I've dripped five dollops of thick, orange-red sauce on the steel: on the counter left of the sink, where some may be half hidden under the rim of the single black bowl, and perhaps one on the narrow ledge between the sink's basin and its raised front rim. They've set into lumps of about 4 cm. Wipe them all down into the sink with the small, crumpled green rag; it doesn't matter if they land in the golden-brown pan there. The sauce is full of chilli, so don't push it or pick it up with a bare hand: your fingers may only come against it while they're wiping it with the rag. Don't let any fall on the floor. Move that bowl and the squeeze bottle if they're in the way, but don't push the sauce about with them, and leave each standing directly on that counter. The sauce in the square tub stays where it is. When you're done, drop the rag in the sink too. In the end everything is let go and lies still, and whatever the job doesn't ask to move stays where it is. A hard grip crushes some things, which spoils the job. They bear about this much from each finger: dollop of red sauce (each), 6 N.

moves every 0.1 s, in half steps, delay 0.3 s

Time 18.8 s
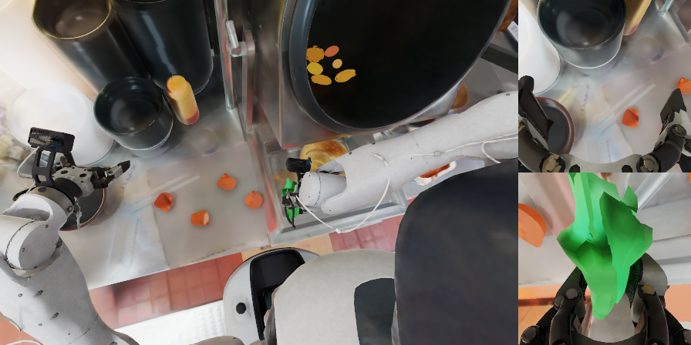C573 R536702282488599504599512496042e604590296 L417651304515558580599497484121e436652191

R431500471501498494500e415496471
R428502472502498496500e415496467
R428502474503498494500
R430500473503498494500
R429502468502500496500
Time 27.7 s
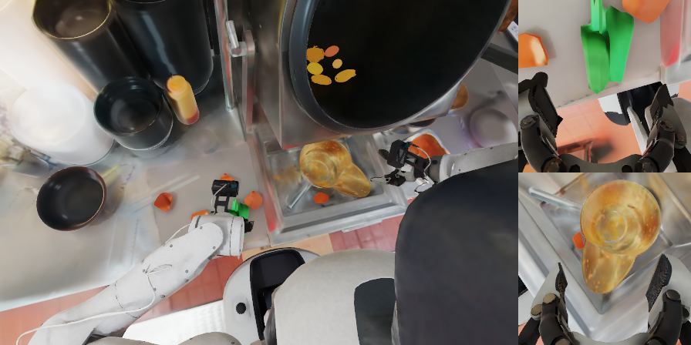C573 R601686311434571527538500593091e640565274 L494695268508598519600492495100e426637207

R506502499e511504495 L494508497e494486501
Re511504495 L492506497e494486501
L488506497
L490506497
L490506497
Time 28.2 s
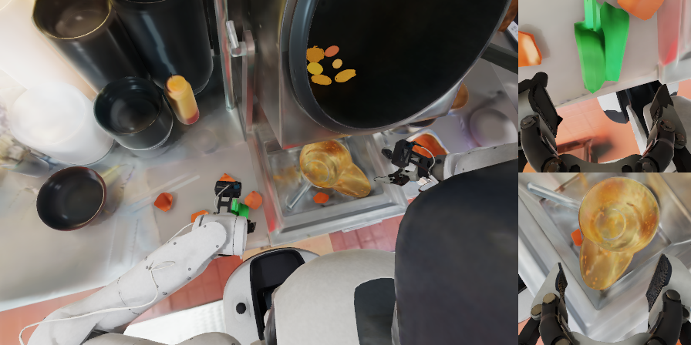C573 R603687311434570526537500593091e641566273 L495696267509598517600492494100e426637209

L492506497
L496504498
hold
hold
hold
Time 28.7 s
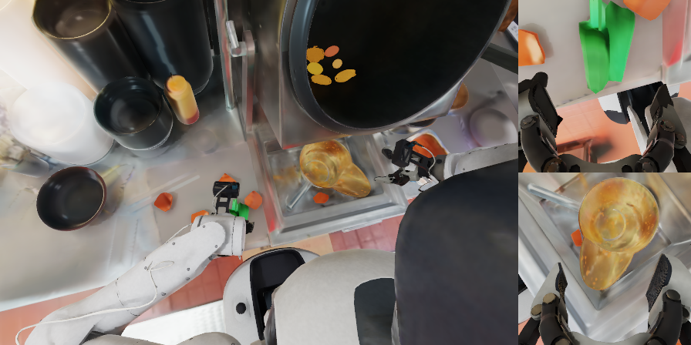C573 R603686311434570526537500593091e642566273 L494697267508598517600493495100e426637209

L506528503493502507500
L511556507487504513500
L517562508489506509500
L511554507493504505500e514510536
L506538503496502504500e505498527
L502528502
L504526502
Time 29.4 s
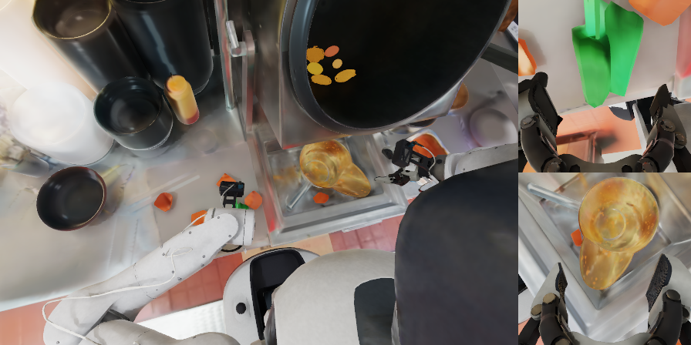C573 R603686311434570526537500593091e642566273 L495707268501600510600499494100e429641215

L504526498
L502520498
L502516498
L504516500e499496508
L504516500e501496508
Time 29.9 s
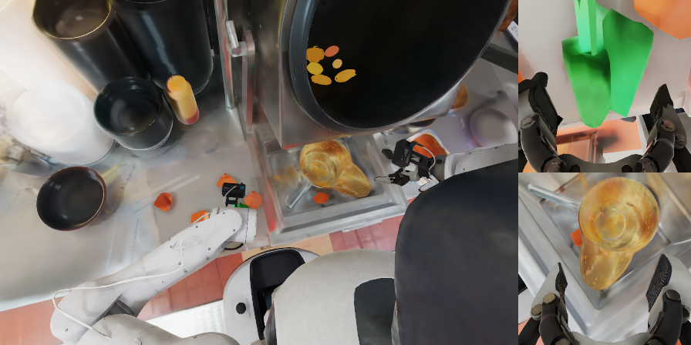C573 R603686311434570526537500593091e642566273 L495714268500600509600501494100e430642218

L500512502
L502504500500500500494
L504498498500502500494
L506496499500502500488
L506494501500502498488
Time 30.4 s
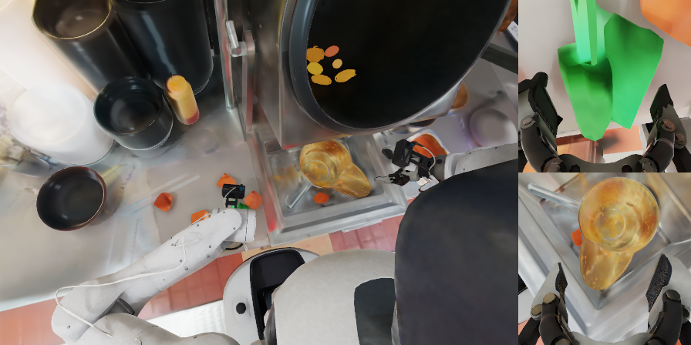C573 R603686311434570526537500593091e642566273 L495718268500600509600501494099e430642218

L504496502500500498488
L502496502502500500488
L502498500500500500488
L502498500500502500488
L502498502500500500488e497490508
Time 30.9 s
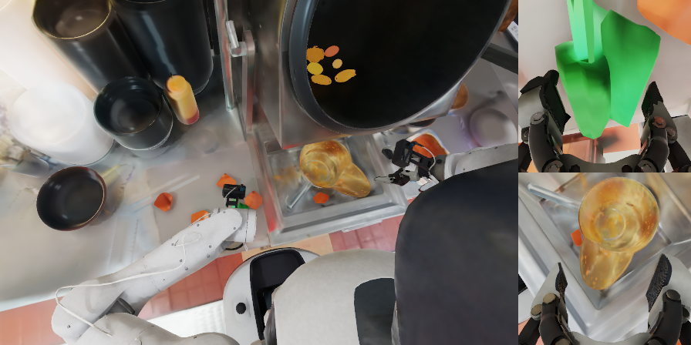C573 R603686311434570526537500593091e642566273 L496717268500600508600500494080e430642219

L502498502500500500488e497492508
L498500502500500500488
L498500500500500500488
L498500500500500500488
L500500500500500500488
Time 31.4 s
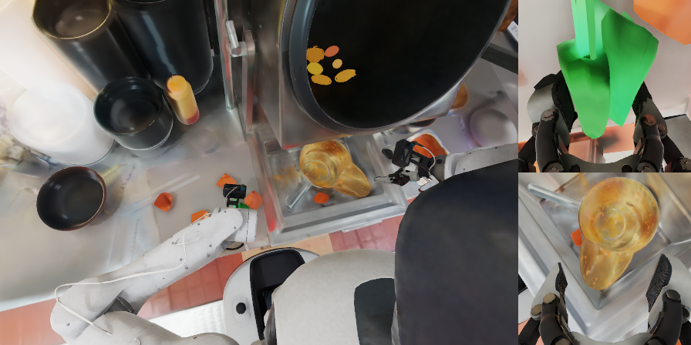C573 R603686311434570526537500593091e642566273 L496717268500600508600500493059e430641219

L500500498500500500488
L500502498500500500488
L500502498500500500488
L500502498500500500489
L500502498500500500490
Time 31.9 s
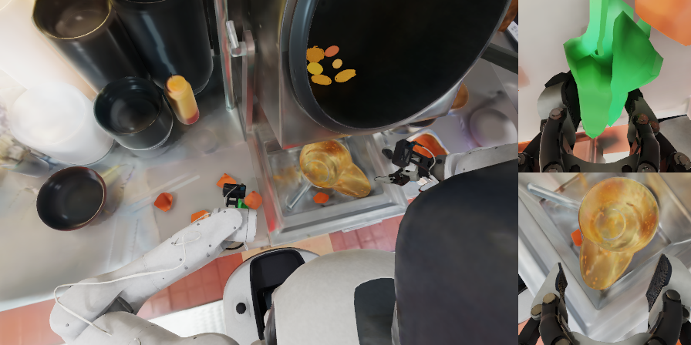C573 R603686311434570526537500593091e642566273 L496717268500600509600500493043e430641219

L502502496500500500494
L502502496498500500494
L502502496498500500494
L502502496498500500504
L502502496
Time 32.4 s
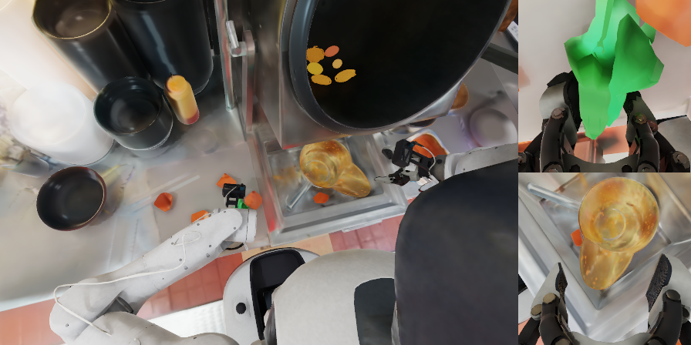C573 R603686311434570526537500593091e642566273 L496717268500600509600501494040e430640219

L502502496
L500458496
L498416496
L473424505505496490500
L445456502508488483500
L446482494503486488500
L446492492501486488500
L438496494502486482500
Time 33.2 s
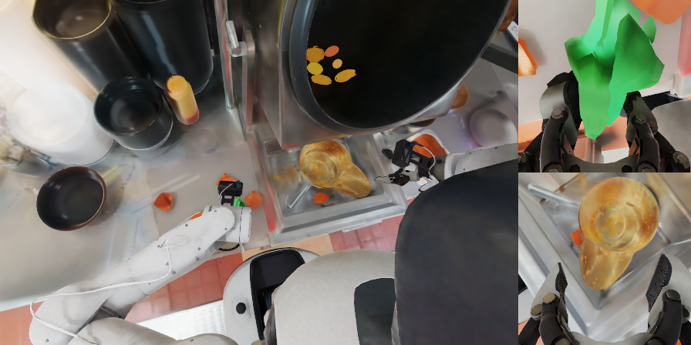C573 R603686311434570526537500593091e642566273 L492705267505599509600495496040e426634216

L426500494502484484500
L426500494502484484500
L424500492502482484500
L424500492501482486500
L427500490501484486500
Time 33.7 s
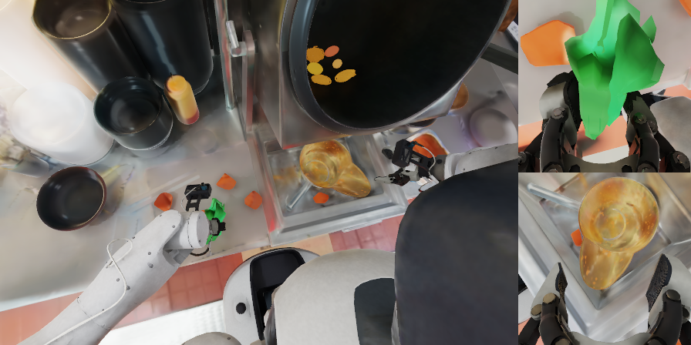C573 R603686311434570526537500593091e642566273 L478703266519597512598480507040e420621197

L424500492501484486500
L428502493501484486500
L454504493501490492500
L464504494499492494500
L470500497501494490500
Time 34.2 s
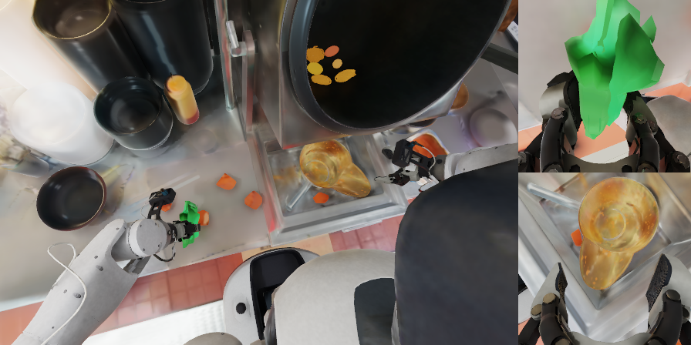C573 R603686311434570526537500593091e642566273 L461703264533593518591464519040e419604188

L464500496501492494500
L472500497500492496500
L478500498500496496500
L482500498500496496500
L484500498500496496500
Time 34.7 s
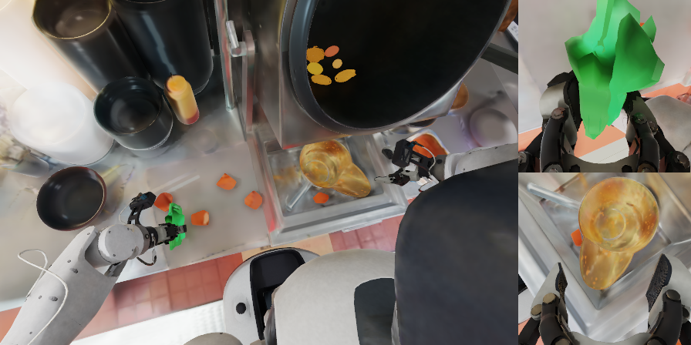C573 R603686311434570526537500593091e642566273 L452703263538590521587458525040e420600186

L484500498500496496500
L484500498500496496500
L488500497
L492500497
hold
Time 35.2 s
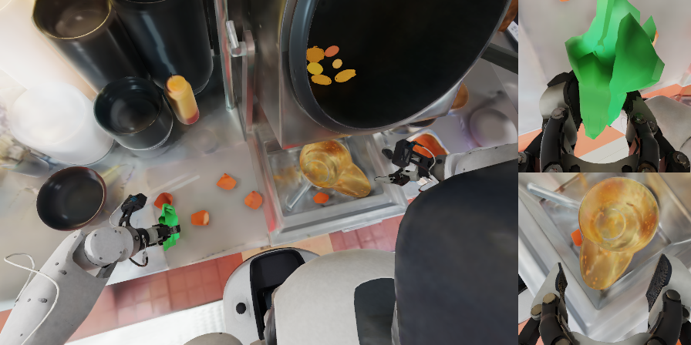C573 R603686311434570526537500593091e642566273 L447703263541589522585454528040e420598186

hold
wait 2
L514520503501498494500
L526540505503498488500
L545546509503498488500
L553540516503498490500
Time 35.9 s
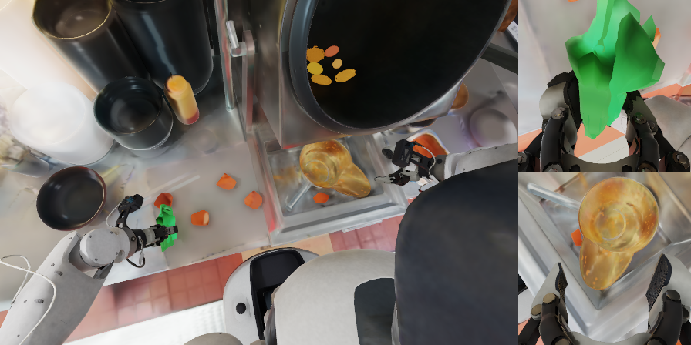C573 R603686311434570526537500593091e642566273 L446704263541588523584453528040e420599186

L566520523503500494500
L568506527
L569496531
L569494533
L571494532502500498500
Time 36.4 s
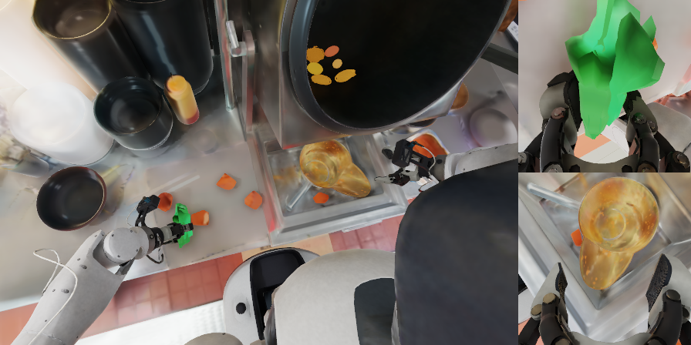C573 R603686311434570526537500593091e642566273 L458713266546585525580448530040e419609189

L569492529
L569492529504500498500
L571494532
L571494530502500498500
L569494529
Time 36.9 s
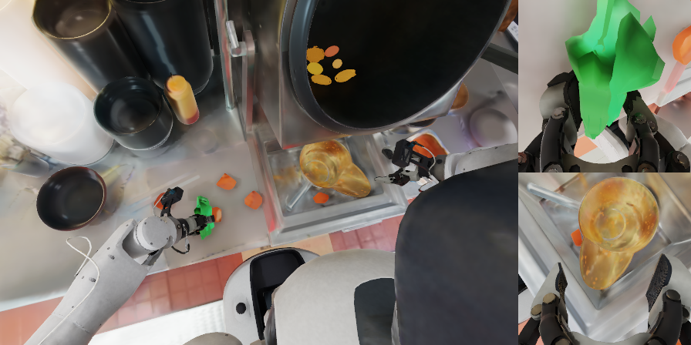C573 R603686311434570526537500593091e642566273 L474713272546585525579448531040e420618193

L573492532502498498500
L569492529e520558520
L570494527e524560523
L571496530502498498500
L570494527
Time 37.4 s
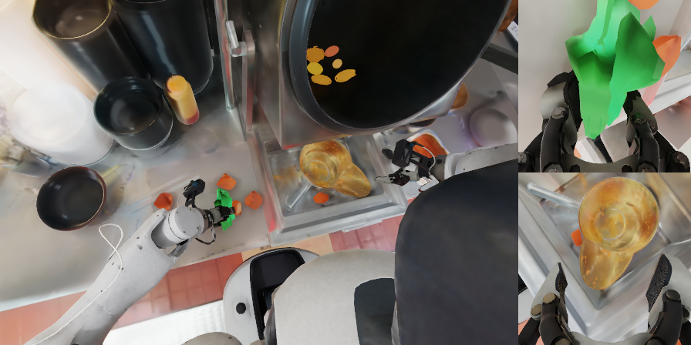C573 R603686311434570526537500593091e642566273 L490712279546585526579448532040e422629199

L570494527
L571494532502500498500
L567494531
L567494531502498498500
L567496531
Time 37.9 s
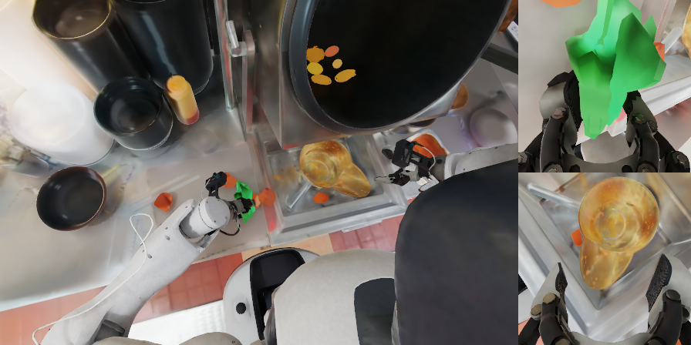C573 R603686311434570526537500593091e642566273 L506712285545585527578448533039e429642207

L567494529
L565496531
L567498533
L552498523
L552498525
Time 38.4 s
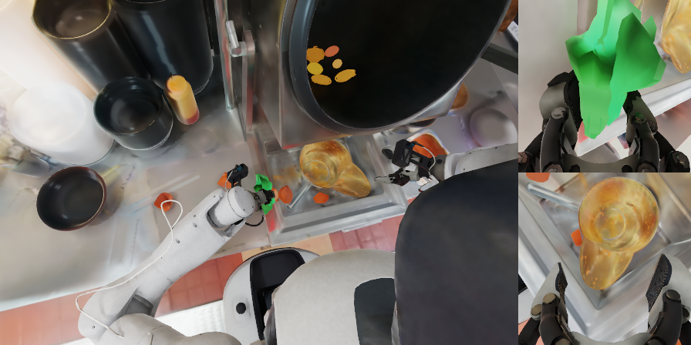C573 R603686311434570526537500593091e642566273 L523712292546585528578447534039e438652217

L559500530
L550496523
L498456504
L457420489
L436436493e419410510
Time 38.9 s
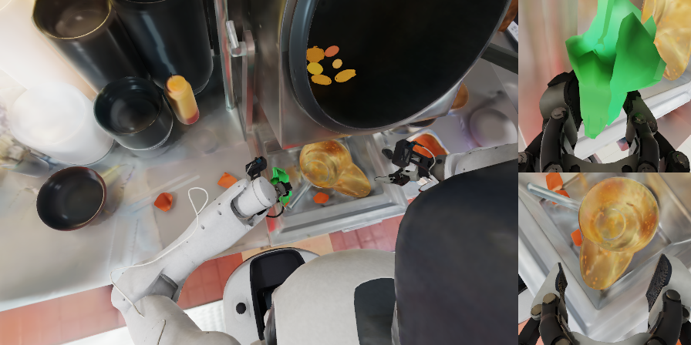C573 R603686311434570526537500593091e642566273 L537713298546584528577447534039e447657226

L426476494506502505500
L425496490
L454496493
L452498495
L443496492
